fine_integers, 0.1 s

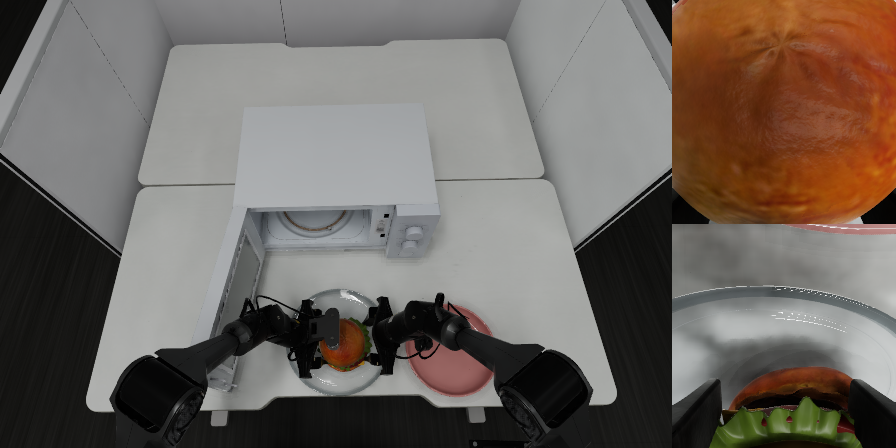R 253 -46 41, 0 44 -90, -100 3 1, 72. L 250 60 42, -1 -43 -90, -100 2 0, 76. Camera 58 17 995, 46 1 -89, -2 -100 -2
25301,-4577,4075,-19402,19965,4618,7244,25006,5988,4176,19506,-19955,4465,7567

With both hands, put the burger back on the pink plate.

25239,-3306,5138,-19279,19571,4725,7356,25103,4510,5264,19330,-19850,4810,7576
